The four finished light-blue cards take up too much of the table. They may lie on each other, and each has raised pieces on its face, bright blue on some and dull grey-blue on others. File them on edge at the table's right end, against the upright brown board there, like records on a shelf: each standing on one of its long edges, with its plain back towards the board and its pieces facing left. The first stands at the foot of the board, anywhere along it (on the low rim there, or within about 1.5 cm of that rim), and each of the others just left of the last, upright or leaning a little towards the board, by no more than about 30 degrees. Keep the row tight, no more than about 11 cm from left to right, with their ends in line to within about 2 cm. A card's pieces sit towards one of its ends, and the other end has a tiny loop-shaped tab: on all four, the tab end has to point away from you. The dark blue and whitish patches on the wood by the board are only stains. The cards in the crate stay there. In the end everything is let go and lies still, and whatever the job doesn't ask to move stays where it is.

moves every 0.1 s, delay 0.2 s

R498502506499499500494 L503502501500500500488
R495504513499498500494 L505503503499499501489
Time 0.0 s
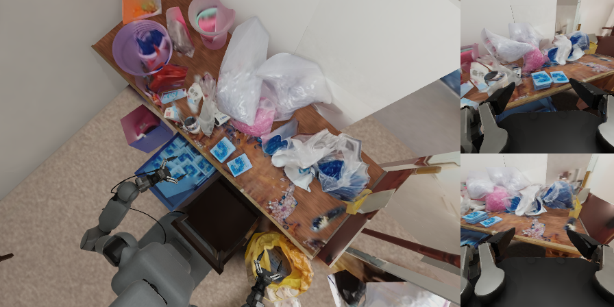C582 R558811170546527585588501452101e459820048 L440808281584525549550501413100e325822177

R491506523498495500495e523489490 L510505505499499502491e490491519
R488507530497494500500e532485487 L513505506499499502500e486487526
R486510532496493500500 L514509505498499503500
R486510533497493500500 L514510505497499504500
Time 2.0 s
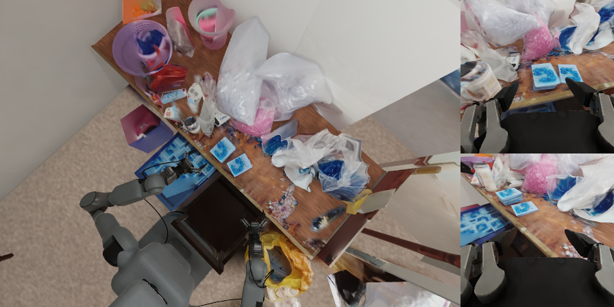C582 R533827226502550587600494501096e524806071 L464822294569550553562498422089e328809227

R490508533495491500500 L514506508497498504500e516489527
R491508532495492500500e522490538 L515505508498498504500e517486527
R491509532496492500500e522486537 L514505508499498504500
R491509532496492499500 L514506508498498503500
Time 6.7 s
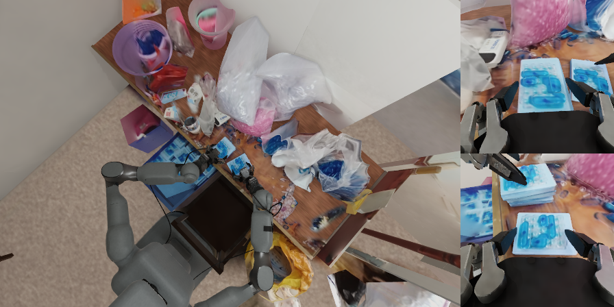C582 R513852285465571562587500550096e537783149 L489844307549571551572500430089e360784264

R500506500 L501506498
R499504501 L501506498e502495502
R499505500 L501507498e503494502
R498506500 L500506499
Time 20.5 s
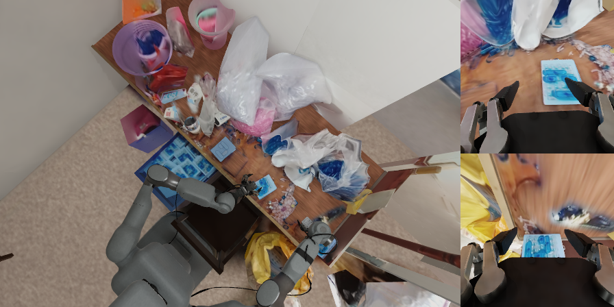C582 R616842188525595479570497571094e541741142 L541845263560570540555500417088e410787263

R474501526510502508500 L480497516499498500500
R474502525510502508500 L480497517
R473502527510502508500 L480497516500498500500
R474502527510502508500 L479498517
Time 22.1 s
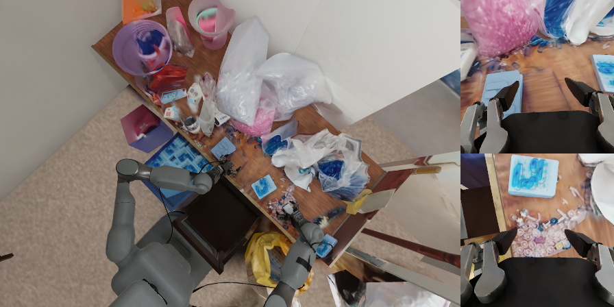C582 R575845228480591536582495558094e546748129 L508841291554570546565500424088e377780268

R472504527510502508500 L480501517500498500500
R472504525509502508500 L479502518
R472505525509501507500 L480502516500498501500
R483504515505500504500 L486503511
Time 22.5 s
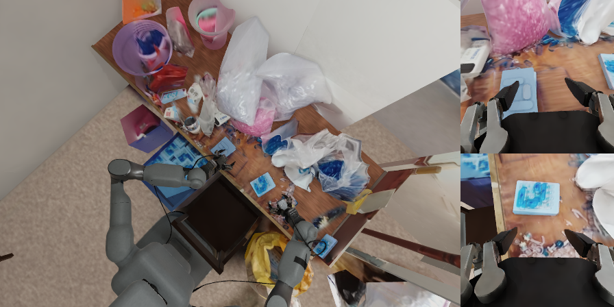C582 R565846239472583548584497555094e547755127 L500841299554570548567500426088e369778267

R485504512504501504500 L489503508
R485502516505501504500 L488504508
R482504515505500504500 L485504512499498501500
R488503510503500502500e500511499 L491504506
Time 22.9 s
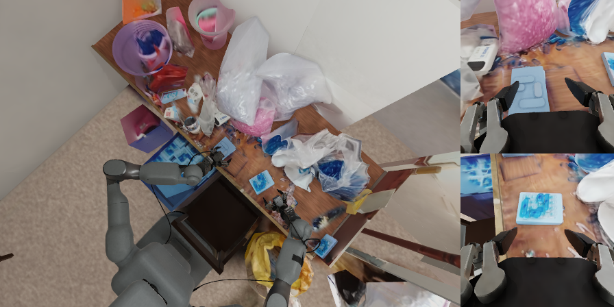C582 R558847245467577555585499553094e547759127 L495840303553570549568500426088e365777267

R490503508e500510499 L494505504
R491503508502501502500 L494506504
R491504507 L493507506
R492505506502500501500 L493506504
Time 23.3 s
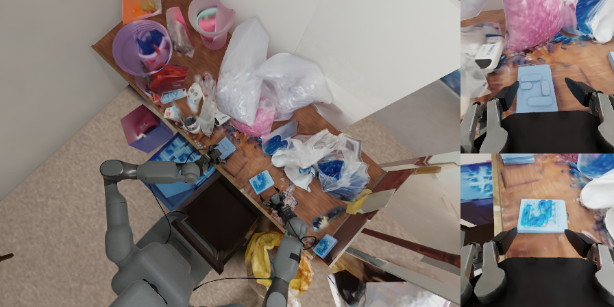C582 R553849249465574558585499552094e547763127 L492841306552570549569500427088e362776266

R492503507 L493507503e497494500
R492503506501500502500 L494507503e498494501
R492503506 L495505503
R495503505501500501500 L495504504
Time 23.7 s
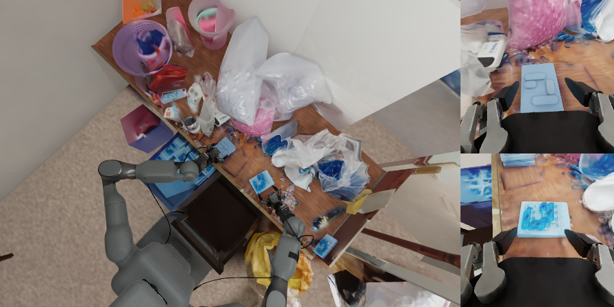C582 R551850251465572560586499552094e547765128 L490842307552570549569500427088e360775266

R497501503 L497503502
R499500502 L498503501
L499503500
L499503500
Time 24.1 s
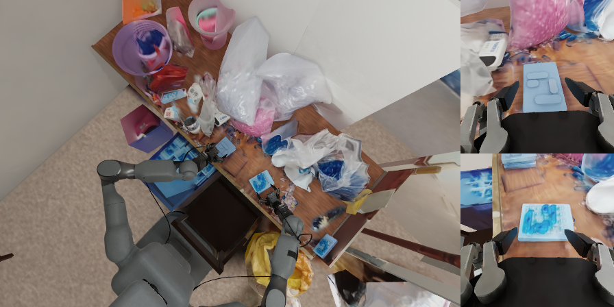C582 R549851252464571560586500552094e547766129 L489843308552570549569500428088e359774266

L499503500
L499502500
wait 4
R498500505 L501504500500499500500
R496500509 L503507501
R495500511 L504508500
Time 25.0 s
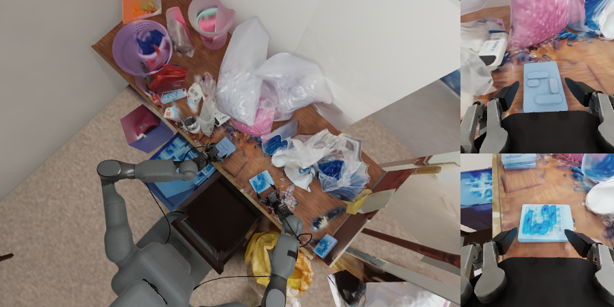C582 R549851253464571560586500552094e547766129 L488843309551571549569500428088e360774266

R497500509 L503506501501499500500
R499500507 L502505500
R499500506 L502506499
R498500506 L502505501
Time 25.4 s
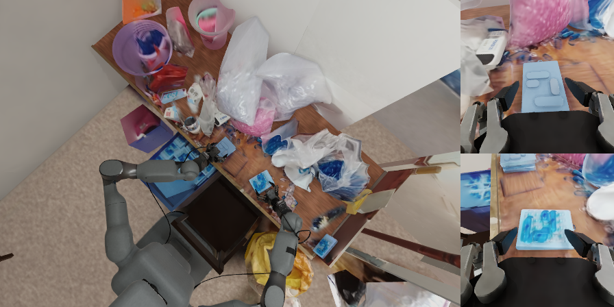C582 R547851257463571560585500552094e546766132 L490846309551570550570500429088e361776266

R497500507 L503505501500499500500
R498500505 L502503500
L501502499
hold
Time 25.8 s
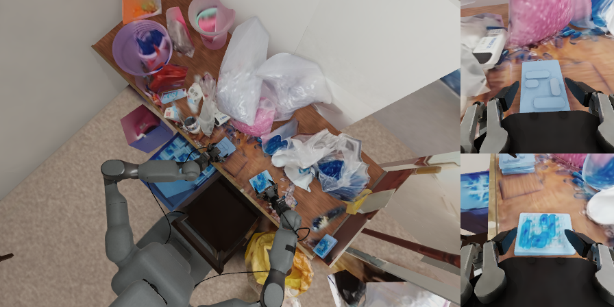C582 R546851260463571560585500552094e546767134 L490848310550570551571500429088e362776266

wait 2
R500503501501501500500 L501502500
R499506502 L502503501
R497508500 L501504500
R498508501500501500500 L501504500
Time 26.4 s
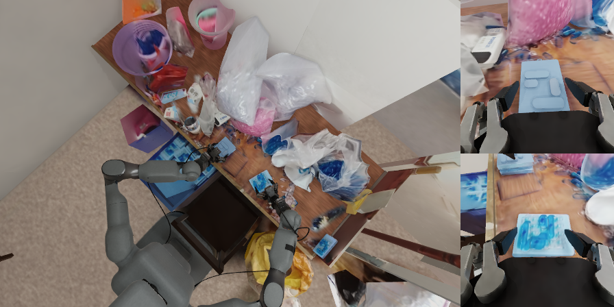C582 R547851260464571561586499551094e545767135 L490848310550570551571501429088e363777266

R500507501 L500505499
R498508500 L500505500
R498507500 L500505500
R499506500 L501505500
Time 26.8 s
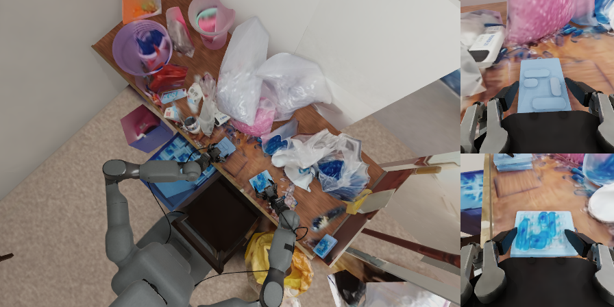C582 R546854260465571562587499550094e545769135 L491850310550570551571501430088e363777266

R500500500 L500500500
L500500500
hold
hold
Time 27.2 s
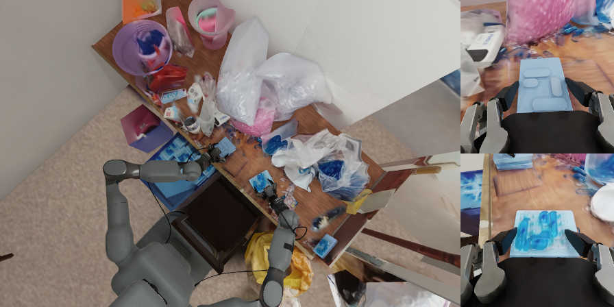C582 R546856261465570562587499550095e545769135 L491851310550570551571500430088e364778266

L500502500
L500505500
L500500500
L500500500
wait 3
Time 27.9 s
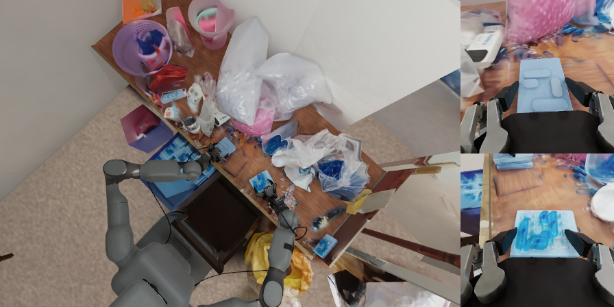C582 R546855261465570562587499550095e545769135 L491851310550570551571500429088e364778266

R500500501500500500460 L500500500500500500460
R500500501500500500460 L500500500500500500460
R500501500500500500460 L499501500500500500460
R501502499500500500460 L498501500500500500460
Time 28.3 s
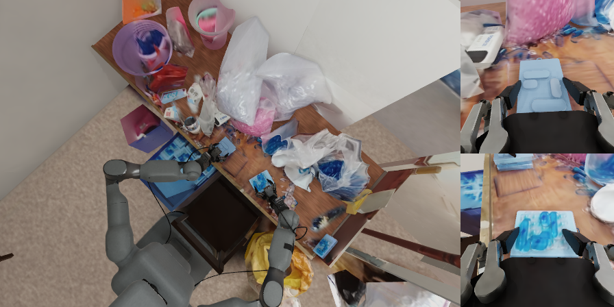C582 R546855261465570562587499550085e545769135 L491850310551570551571500429075e364778266

R501501499500500500460 L498499500500500500460
R501500499500500500460 L498499500500500500460
R502493498 L501494498
R503486496499500499490 L503490496
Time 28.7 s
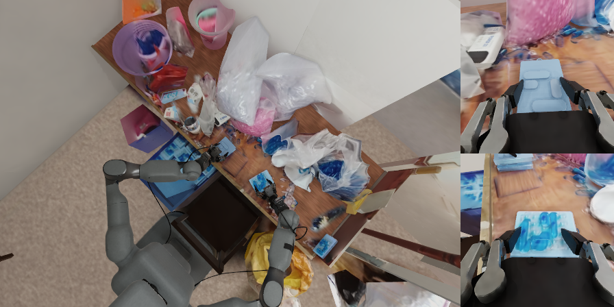C582 R546855261465570562586499550082e545769135 L491850310551570551571500429071e364778266

R510479489496499497490 L512488489
R515475484494498496490 L520487484500502499490
R522479479494498494490 L524489479500503499490
R524484477493498493490 L522490482
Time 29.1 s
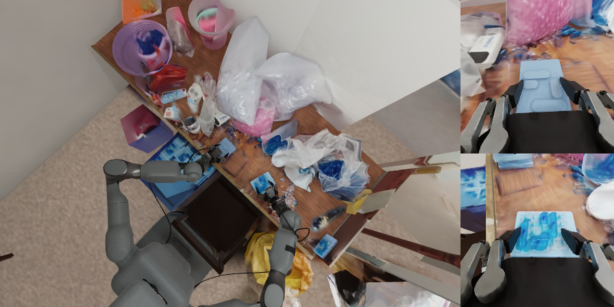C582 R549851257466574558586499551082e546765133 L493848308550571551571501429071e365777267

R523489475492498494490 L523492480501502499490
R524488476492498494490e501489496 L524493480500503499490
R527491475491498493490e500491497 L523494482
R525489477492498493490 L523494483500502499490
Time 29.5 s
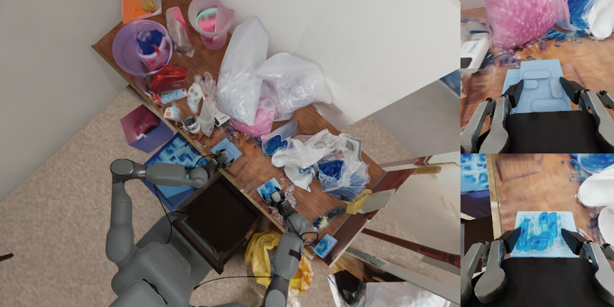C582 R558847247472583548584497554082e547757131 L501846300551571549569501427071e373779268

R524489478491498492490 L523494482501503498490e517509499
R525492475490498492490 L522494482e517510498
R525493476490497492490 L521498481500502499490
R526493475490497492490 L522498480499503500490
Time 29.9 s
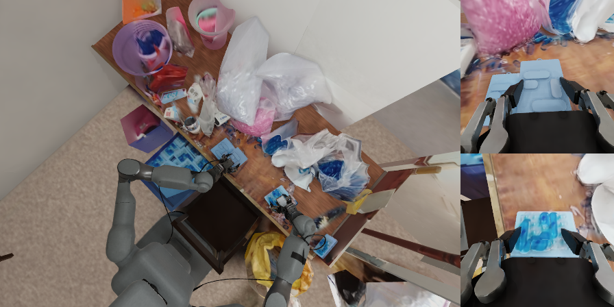C582 R569844236481592535582495557082e546753131 L510845293553570548566501425071e380781268

R526493475490497492490 L520497483
R526493475490498492490e498492504 L522495483501502499490
R525494475490498492490e498493505 L523495482501503499490
R523494477491498492490 L522497482
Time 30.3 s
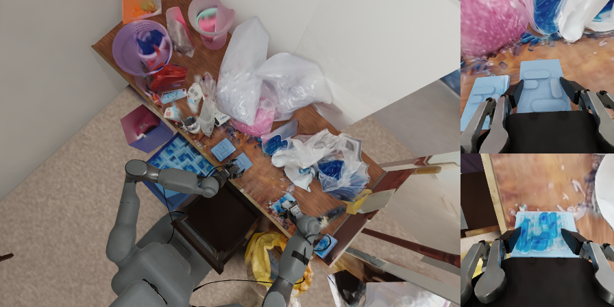C582 R580843225491598520579495561082e545748134 L518846285554571545564501423071e388783268

R524494476490497492490 L521497482500502499490
R524494475489497492490 L521498481
R525495475489497492490 L521498483500502499490
R525495475490497492490 L522498482500503500490
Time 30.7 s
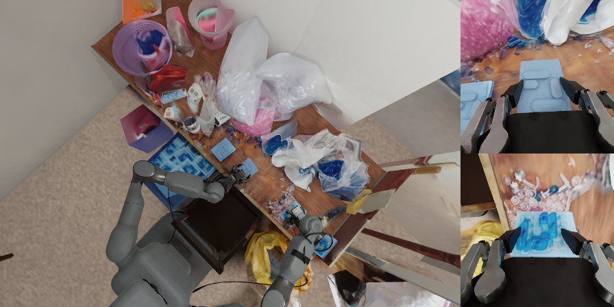C582 R588842216501600507577494564082e544745136 L526845278556570544561501421071e395785267

R526496474490498492490 L521498483
R525496474490498492490 L521498482500502499490
R524496474490498493490 L522499481500503499490
R524496474490498493490 L521500483
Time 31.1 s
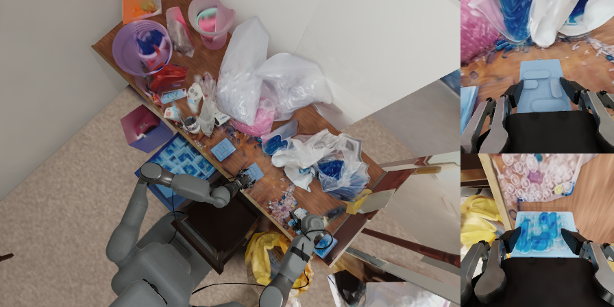C582 R601841204515598491573495568082e543743139 L535846270557571542559500419071e404786265

R525497474491498493490 L522500482501502499490
R524498474491497493490 L522500482501502499490
R524499474491498494490 L521502483500502500490
R524500475492498494490e497499507 L520502483
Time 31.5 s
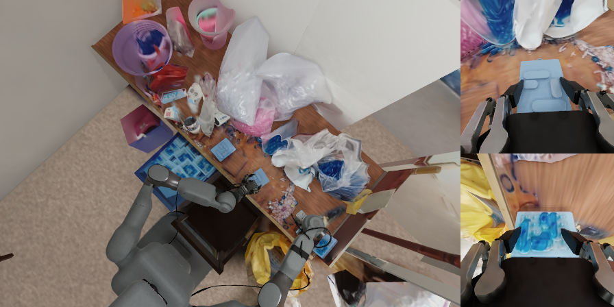C582 R611840194526594478570497571082e542743141 L543846262559570540556500417071e412787262

R514500485495499496490e497497506 L513500491
R513500485496499497490 L511502491500501499490
R514500487496499497490 L511505493
R516501483495499497490 L512506488500502500490
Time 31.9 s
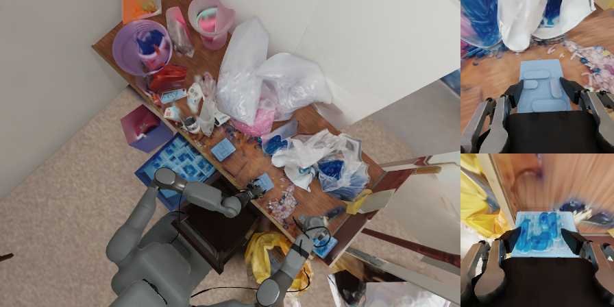C582 R619841185534589470568499573082e541743143 L550847257559571539554500416071e419788259

R509501491497499498490 L508503493
R506501494 L505504498
R507502494 L504505499
R507503492 L504507497
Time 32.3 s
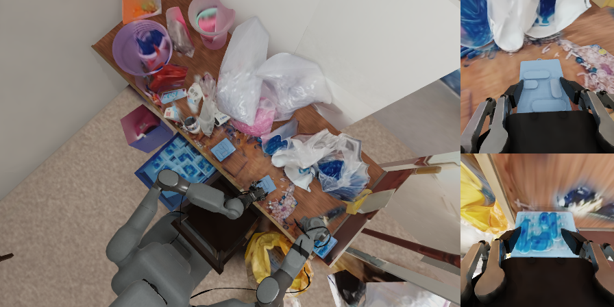C582 R624841181538586466567500574082e541744143 L553850254560571538553500415071e422789257

R506502493 L503505497
R505501495e499498503 L503504498
R505502495e498499504 L503504498
R507499494 L503504498
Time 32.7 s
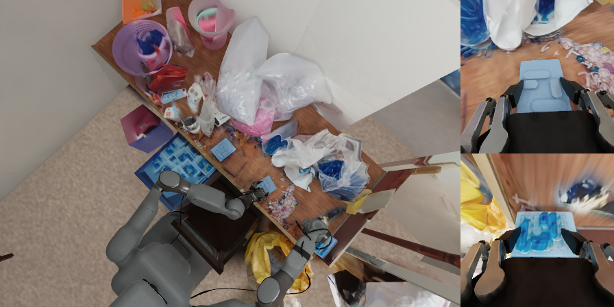C582 R626843178537586466567500574082e542745143 L554852253560571538553501415071e423790256

R506500495 L503504497
R503500498 L502502498
hold
hold
